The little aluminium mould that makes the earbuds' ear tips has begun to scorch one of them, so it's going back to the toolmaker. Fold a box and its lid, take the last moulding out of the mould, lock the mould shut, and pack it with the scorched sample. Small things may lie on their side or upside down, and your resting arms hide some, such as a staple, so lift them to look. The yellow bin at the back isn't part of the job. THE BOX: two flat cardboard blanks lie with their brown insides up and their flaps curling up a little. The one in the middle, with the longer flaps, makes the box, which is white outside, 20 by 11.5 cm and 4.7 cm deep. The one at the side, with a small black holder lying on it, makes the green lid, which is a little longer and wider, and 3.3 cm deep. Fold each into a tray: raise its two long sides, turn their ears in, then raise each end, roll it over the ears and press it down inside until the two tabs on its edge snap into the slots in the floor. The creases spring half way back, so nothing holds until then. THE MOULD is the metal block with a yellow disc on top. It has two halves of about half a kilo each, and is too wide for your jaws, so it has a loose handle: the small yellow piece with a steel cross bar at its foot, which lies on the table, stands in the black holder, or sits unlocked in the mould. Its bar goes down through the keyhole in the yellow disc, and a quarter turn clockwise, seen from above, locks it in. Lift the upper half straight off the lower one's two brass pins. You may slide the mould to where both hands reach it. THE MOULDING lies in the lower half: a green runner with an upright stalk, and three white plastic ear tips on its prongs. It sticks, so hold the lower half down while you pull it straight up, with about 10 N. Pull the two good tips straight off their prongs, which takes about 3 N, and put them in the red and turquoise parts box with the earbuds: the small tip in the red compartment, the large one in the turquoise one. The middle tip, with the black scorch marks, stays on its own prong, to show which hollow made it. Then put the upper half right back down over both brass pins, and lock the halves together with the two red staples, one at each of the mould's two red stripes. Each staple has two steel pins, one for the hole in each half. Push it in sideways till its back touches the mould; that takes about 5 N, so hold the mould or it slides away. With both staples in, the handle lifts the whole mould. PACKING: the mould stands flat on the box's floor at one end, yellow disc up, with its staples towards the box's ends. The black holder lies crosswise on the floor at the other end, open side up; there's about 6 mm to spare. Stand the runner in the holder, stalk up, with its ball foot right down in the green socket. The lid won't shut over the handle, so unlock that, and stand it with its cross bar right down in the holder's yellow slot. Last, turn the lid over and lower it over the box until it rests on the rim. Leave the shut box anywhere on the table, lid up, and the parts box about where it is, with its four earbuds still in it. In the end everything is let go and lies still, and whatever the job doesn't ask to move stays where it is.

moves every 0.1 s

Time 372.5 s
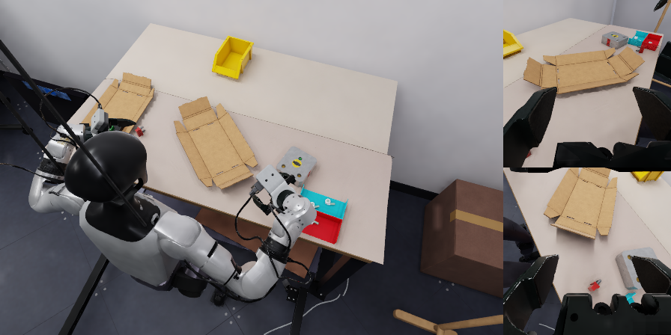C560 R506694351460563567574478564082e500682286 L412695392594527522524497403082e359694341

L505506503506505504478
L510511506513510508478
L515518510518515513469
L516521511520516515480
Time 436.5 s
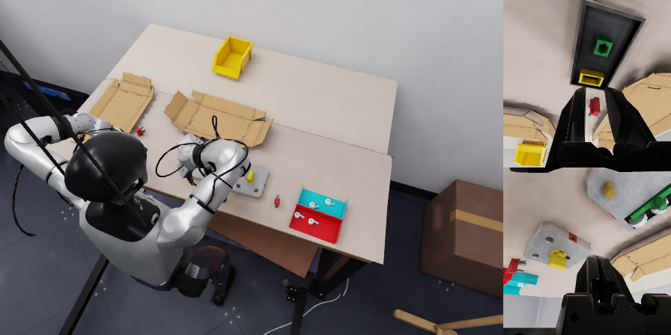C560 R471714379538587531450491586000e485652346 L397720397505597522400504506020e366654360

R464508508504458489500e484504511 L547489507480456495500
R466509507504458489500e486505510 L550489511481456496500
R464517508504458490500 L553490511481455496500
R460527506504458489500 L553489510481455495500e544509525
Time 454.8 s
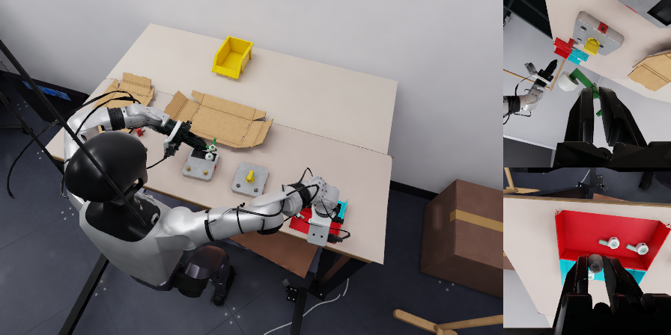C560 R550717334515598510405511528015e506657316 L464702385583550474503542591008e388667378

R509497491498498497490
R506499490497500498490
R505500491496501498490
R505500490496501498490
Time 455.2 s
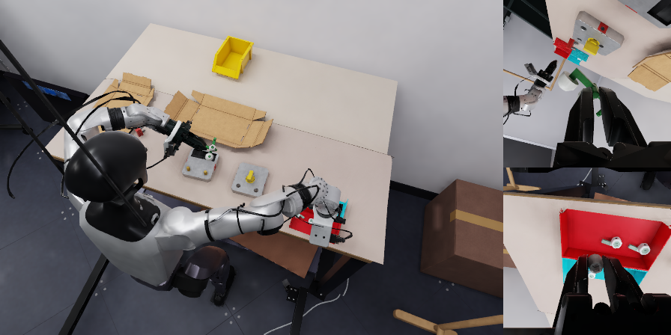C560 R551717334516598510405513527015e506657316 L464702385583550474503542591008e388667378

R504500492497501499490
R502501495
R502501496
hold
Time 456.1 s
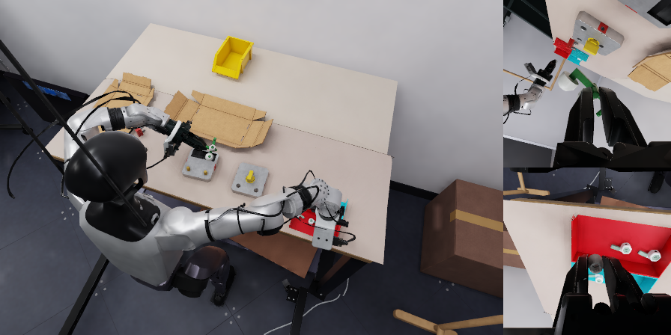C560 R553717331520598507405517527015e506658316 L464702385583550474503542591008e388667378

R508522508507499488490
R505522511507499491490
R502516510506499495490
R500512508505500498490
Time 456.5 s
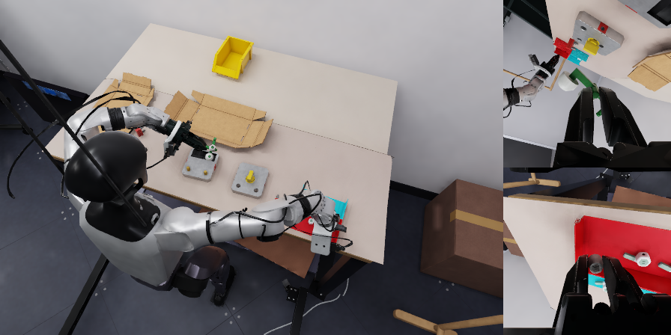C560 R557725332532594512408528529015e506660313 L464702385583550474503542591008e388667378

R498512508503499500490
R497512506
R499509505
R501505503
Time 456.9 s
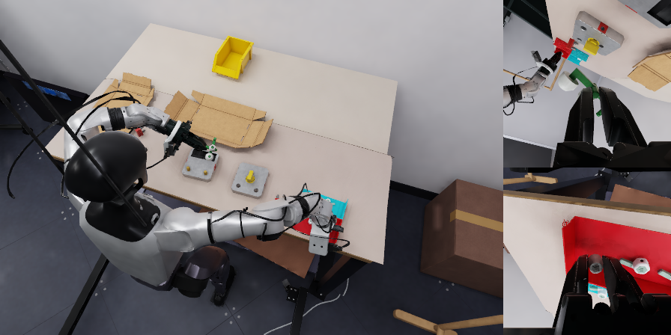C560 R556729333532594513408527528015e507663315 L464702385583550474503542591008e388667378

R500506503
R501506503
R501506503
R501503503502501500514
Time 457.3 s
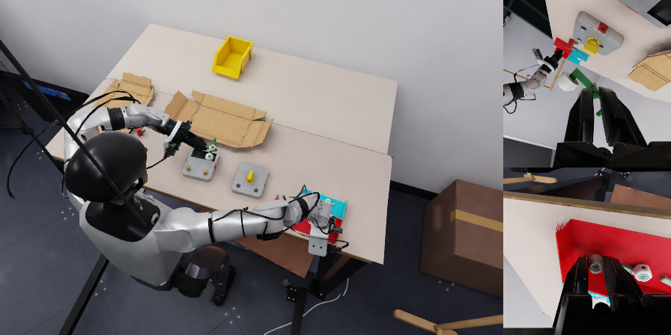C560 R556732333532594513408527528016e507664315 L464702385583550474503542591008e388667378

R500500502502501500510
R500499502502501500507
hold
hold
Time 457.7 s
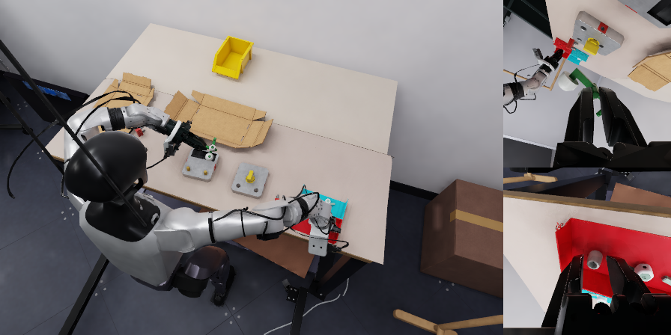C560 R556732333532594514408527528025e507665315 L464702385583550474503542591008e388667378

hold
hold
hold
hold
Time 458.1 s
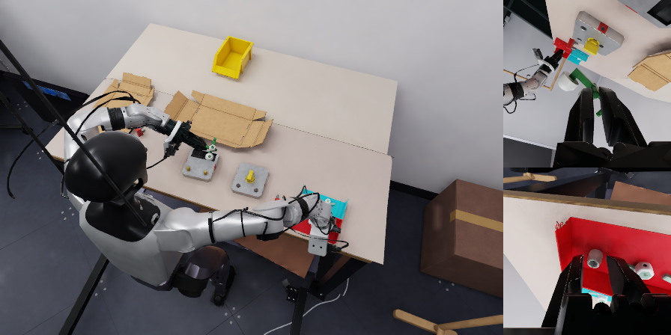C560 R556732333532594515408527529025e507664315 L464702385583550474503542591008e388667378

hold
hold
hold
R500481500
R500463500
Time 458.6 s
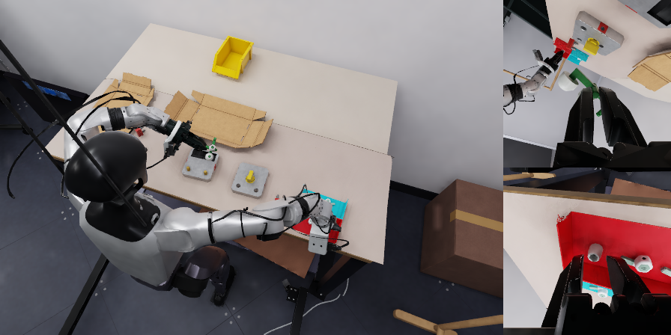C560 R556730334532593516408526529025e507663315 L464702385583550474503542591008e388667378

R482461505500506503500
R463473509499512508500
R446484517499517512509
R440487523501519513509
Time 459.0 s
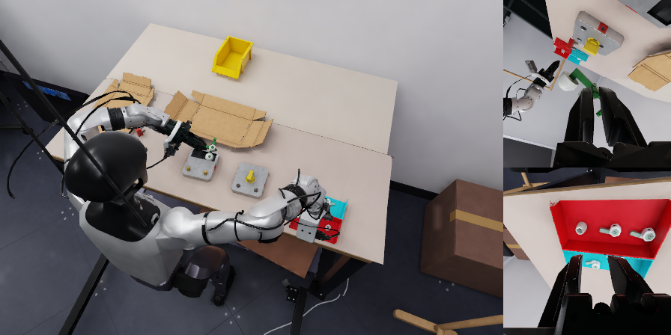C560 R546716338530594513413521545030e505653311 L464702385583550474503542591008e388667378

R436487526502520513506
R435486529504520514500
R433484532506519514500
R434483533506519514500
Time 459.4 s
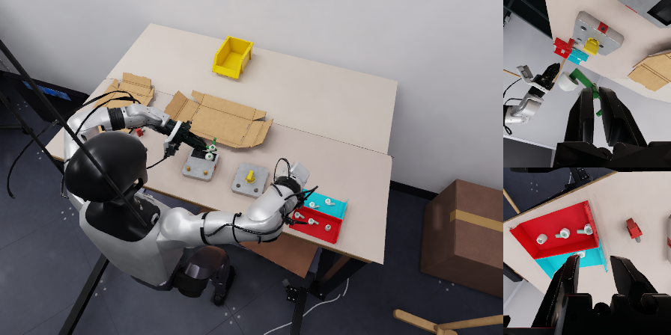C560 R527711346522597511426509566034e504650310 L464702385583550474503542591008e388667378

R434483532506511513500
R435484530506502511500
R435484530508483508500e500500503
R436483531510469505500e500501508
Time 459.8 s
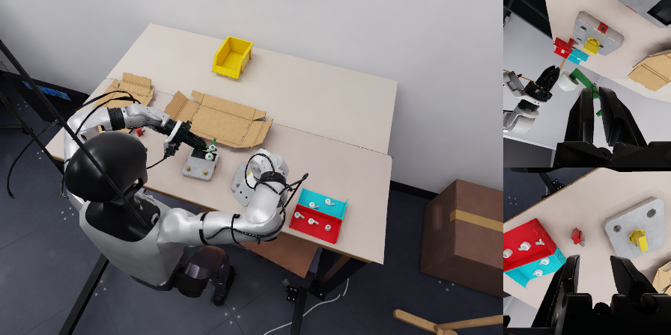C560 R509707354512598515428498569034e504649309 L464702385583550474503542591008e388667378

R435479534513459503500
R436476535515456501500
R437478532514456501500
R438479530513457501500
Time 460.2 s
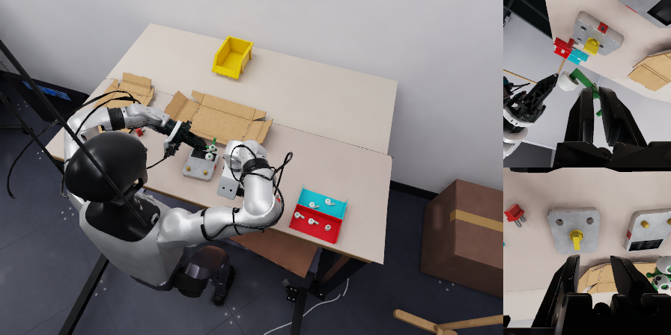C560 R488702364498595530405489528034e503648315 L464702385583550474503542591008e388667378

R438479530513457501500
R437478529514457501500
R459483520510472501500
R482487512507487500500e497504511
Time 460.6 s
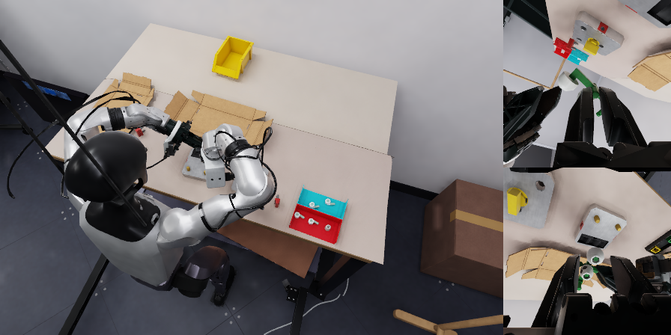C560 R468697373480591536403487479034e500647326 L464702385583550474503542591008e388667378

R495492505504497500500e501504503
R495494504503498501500
R494493503502498501500
R494495502
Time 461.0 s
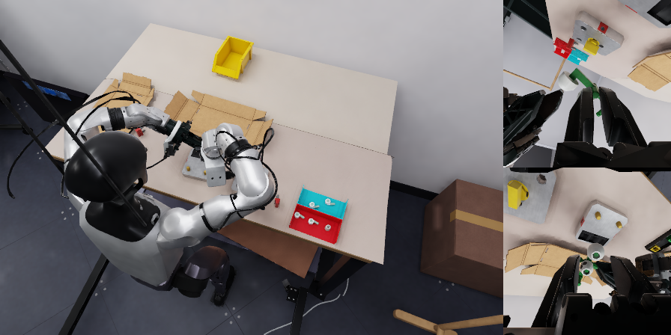C560 R468696374480590538403488477034e500648326 L464702385583550474503542591008e388667378

R496496502
R497497502
R499498501
hold
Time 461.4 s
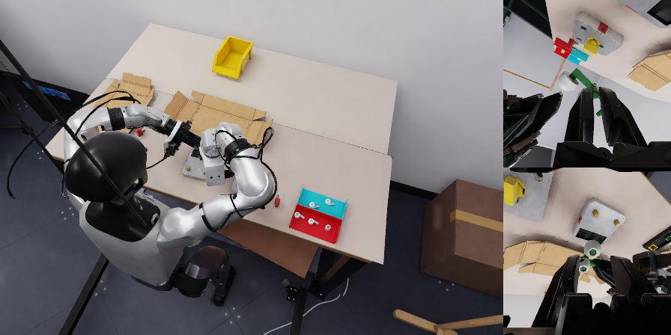C560 R467695374479590538404487477034e500648327 L464702385583550474503542591008e388667378

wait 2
R499506503
R497510506500499501500
R497513507
R499511507500499500500
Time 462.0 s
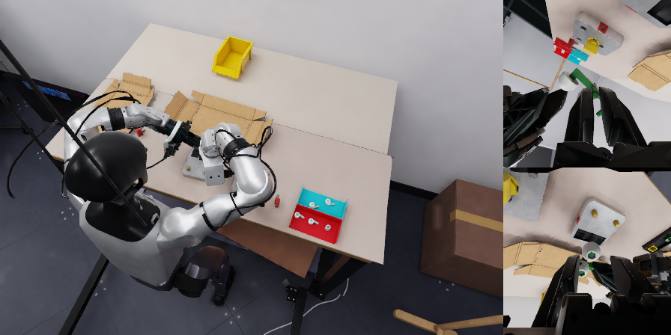C560 R466698376478590538404487475034e499649329 L464702385583550474503542591008e388667378

R500510505
R500509504
R500509504
R499509504
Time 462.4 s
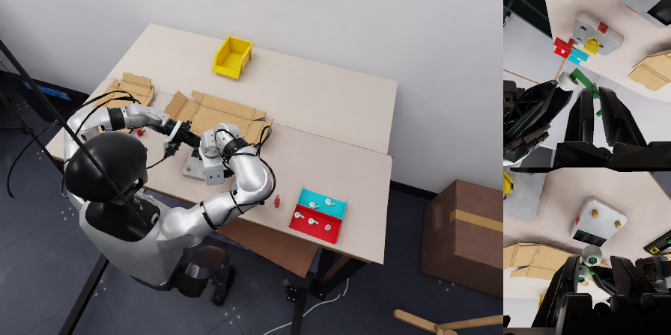C560 R465701377477590537404486475034e499651330 L464702385583550474503542591008e388667378

R500508504
R500506502500500500488
R501504501500500500488
R501503500500500500493
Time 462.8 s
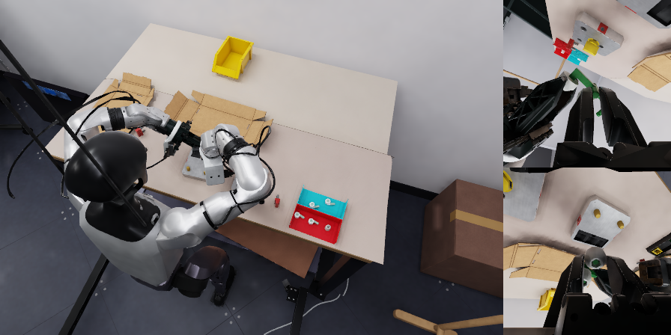C560 R466702378478590538404487475023e499652331 L464702385582550474503542591008e388667378

hold
hold
hold
R499501499499500501487
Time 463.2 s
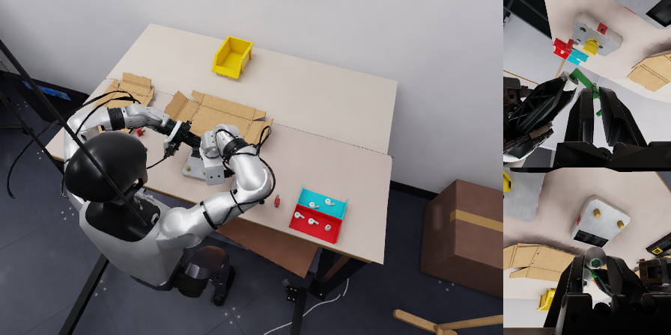C560 R466702378478590538404487475023e499652331 L464702385582551474503541591008e388667378

R499501499499500501487
R500501499499500500488
R500501499500500500488
R500501499500500500488
hold
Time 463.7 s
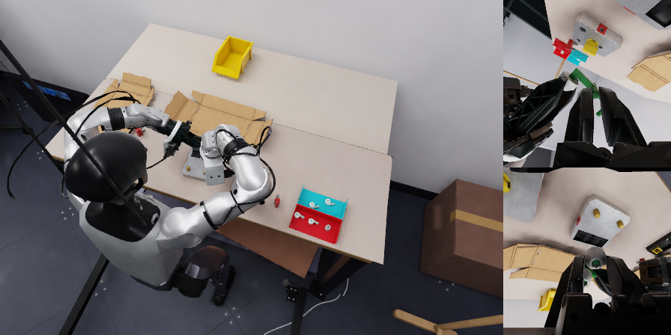C560 R466702378477590538404486475022e499652331 L464702385582551474503541591008e388667378

hold
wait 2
R501497498
R501494497
R502492495
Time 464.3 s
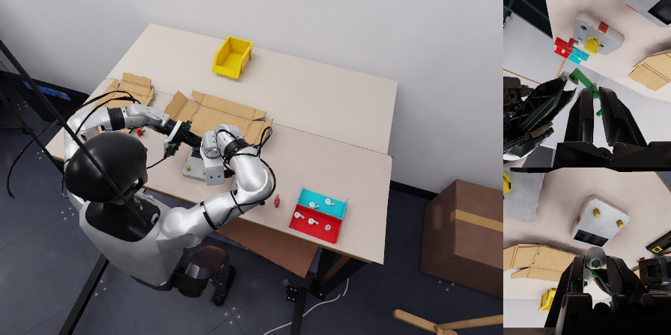C560 R466701378477590538404486476022e499652330 L464702385583550474504541591008e388667378

R501490495
R503485494 L499503501
R503480492 L499504502
R503484494 L498505502
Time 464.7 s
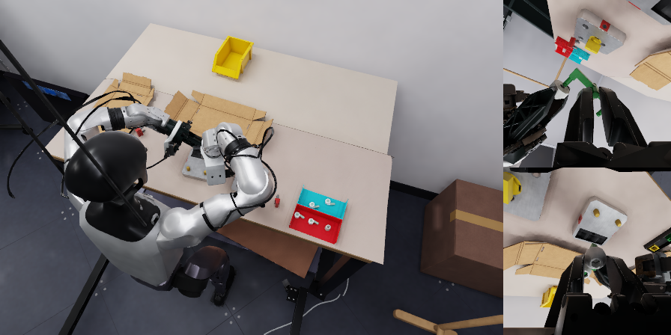C560 R467698376478590538404487476022e500650328 L465701384583549473504542591008e388667378

R500492497 L499503501
R499497500
R500497501
R500497501
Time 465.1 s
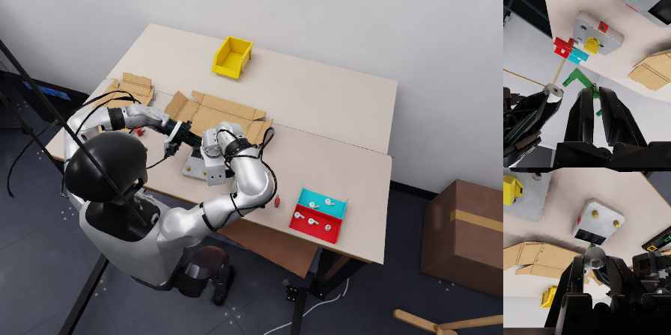C560 R467696375477590537404486475022e500649328 L465702385583550474503542591008e388667378

R500497501
R500498501
hold
hold
R508501500496512509490 L480506508500499503492
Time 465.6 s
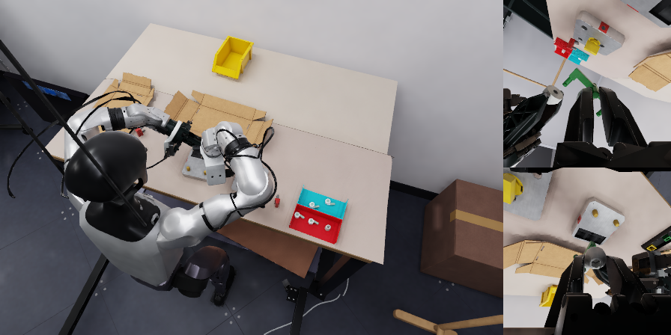C560 R467696375477590537404486476022e500649327 L464702385582550474504542591008e387666377

R516503499492524518490 L459512516500499507492
R523506500489534524490 L442517516502497519492
R523507499489536525490 L439519508503497530492
R522507500489536525490 L437520502504496539492
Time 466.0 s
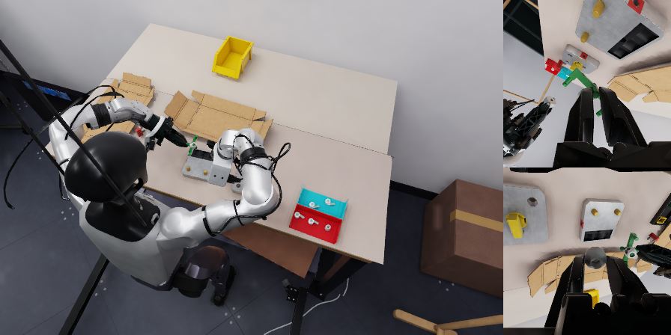C560 R474697374468587538409461513022e503651322 L446706390570568479491538592008e381661375

R523507499489536526490 L435522500503495542492
R523507500488536526490 L431524501504494544492
R524507500488536526490 L429524503504494544492
R524507500489536526490 L429522503504494544492
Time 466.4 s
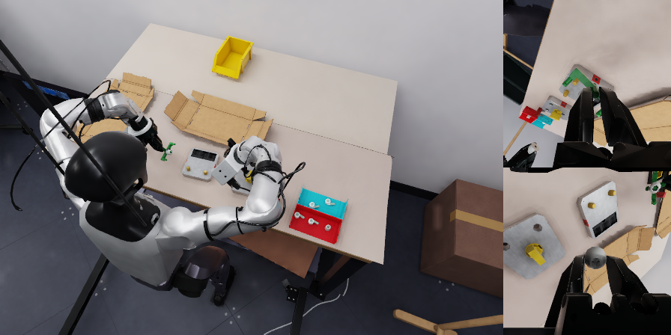C560 R481699374460582541433444549022e504653317 L427712390535592484473526593008e380655373

R525507499489536526490 L429520504504493543492
R525506499489536526490 L430519503504494543492
R524506500489536526490 L429518504505494542492
R525506500489536526490e503510487 L451511504504496528492
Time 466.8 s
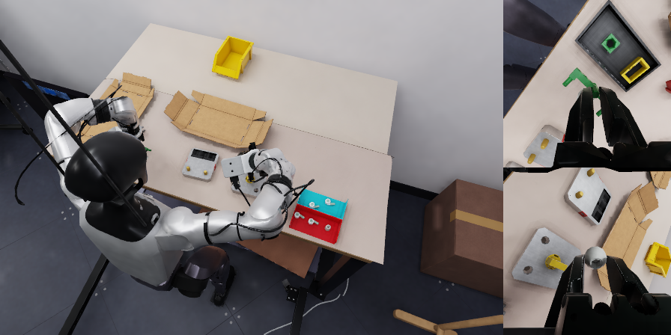C560 R489701373456575549478438576022e506655312 L405719390488599489460506591008e383654374

R525506500488536526490e502509487 L473504503502497514492
R525503502490536525490 L490501501501499505492
R525499504491536525490 L494501501501500503492
R526504500489537525490 L496501501e506491499
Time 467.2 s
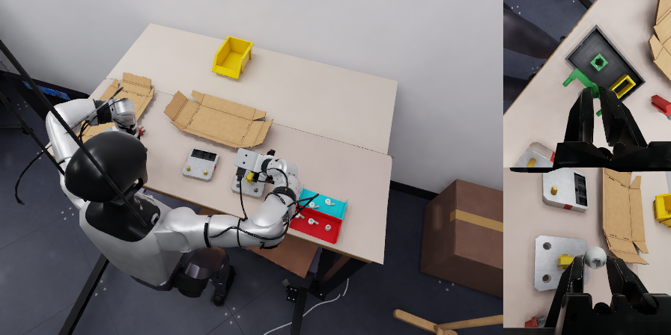C560 R498703374458569559535453581022e506657308 L399720391477597491458498591008e384654374

R525507498488536526490 L497501500e507489499
R524508496488536526490 L497502499
R522508496489535527490 L495503498
R523509494488536527490
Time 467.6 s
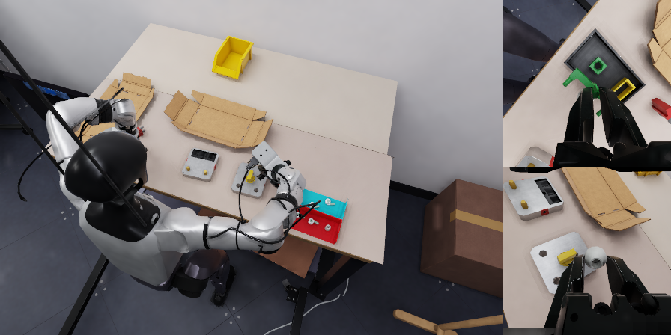C560 R506705374465565567577479561022e506657306 L398721391476597491458498591008e385652374

R523510493488536527490 L500498501
R526511491489538522490 L500498501
R528512490491540518490
R529513487491542515490 Le505494499
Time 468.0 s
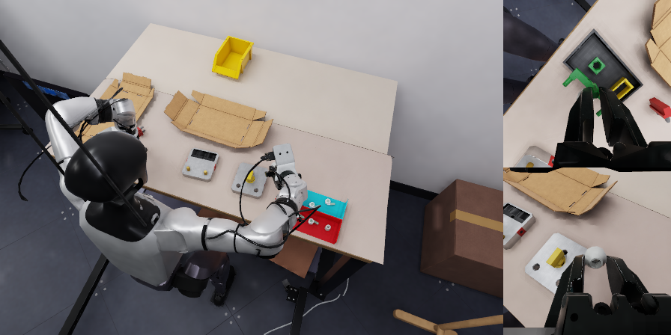C560 R514706372479566573597502526022e506657304 L398720391476597491458498591008e385652374

R528513486491542515490 Le505494499
R528514484490542515490
R528513484491541515490 L499502499
R527511485492541514490
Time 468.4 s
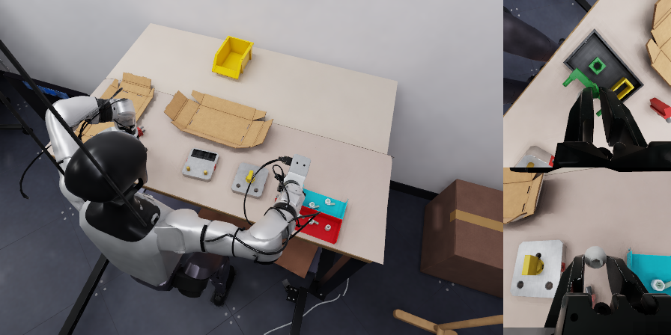C560 R524713366505574567595518474022e505657301 L398720391476597491458498591008e386650374

R527496494496540511490
R536475507502544507490
R547479492498551509490
R550485479495552510490
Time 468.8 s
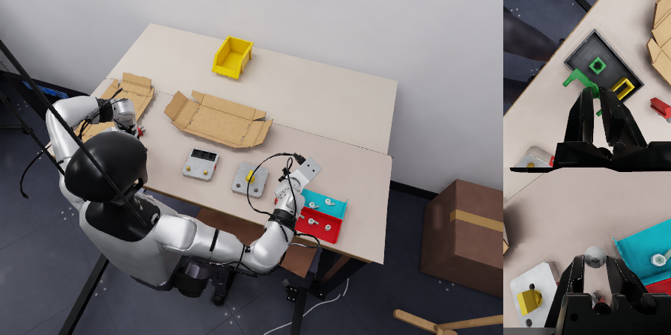C560 R530717367520580556570528435022e506678300 L398721391476597491458498591008e386650374

R545495474491547510490
R539501475490543509490
R535507476489542511490
R533510476489543511490
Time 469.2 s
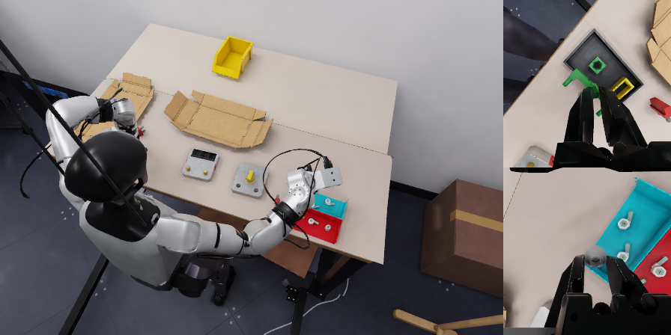C560 R544716361533588534523527406022e503686311 L398720391476597491458498591008e386650374

R530512479489542512490e500483536
R520512483491528507490e499489526
R510509485493514503490
R506504488495504498490
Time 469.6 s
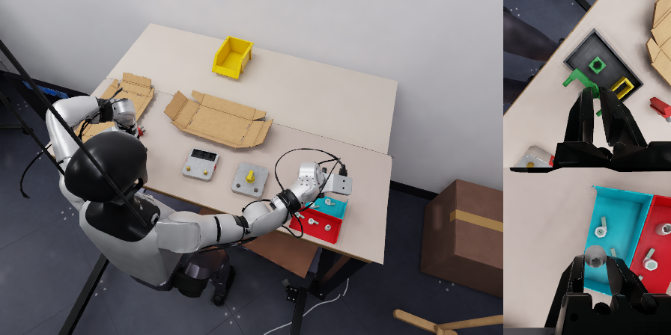C560 R551719358531594515485520403022e503682321 L398720391476597491458498591008e386650374

R504500495497501498490
R503500496497500498490
R503499497498499498490
R503497499499499497490
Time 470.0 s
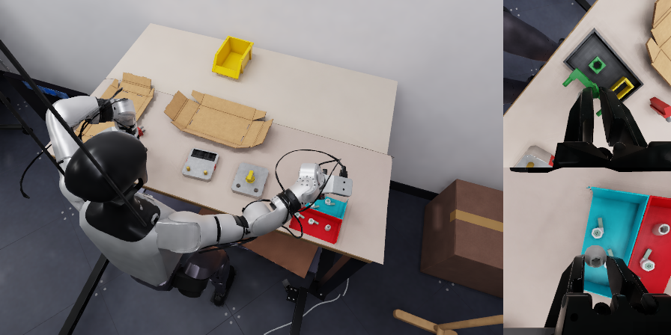C560 R551719357531594513484519403022e503682321 L398720391476597491458498591008e386650374

R502497499
R502497499
hold
hold
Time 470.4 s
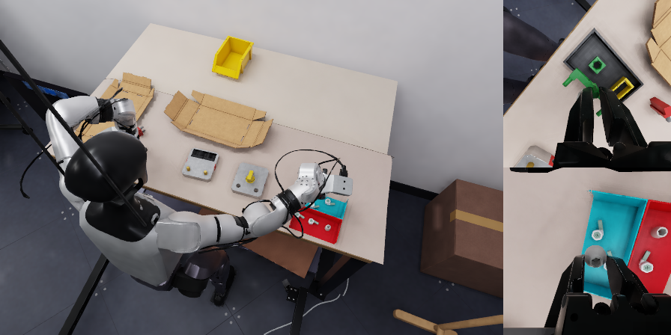C560 R551719357533594513485518403022e503682321 L398720391476597491458498591008e386650374

hold
R492505502500507505490
R484510505500514510490
R479514508501518514490
R478512510502519515490
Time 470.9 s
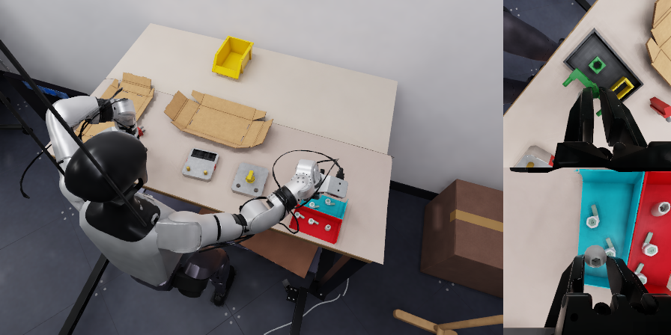C560 R547722358525597507469515406022e501684323 L398720391476597491458498591008e386650374

R485509506501513511490
R490514503500507507490
R495515502500503503490
R495517503501502502490
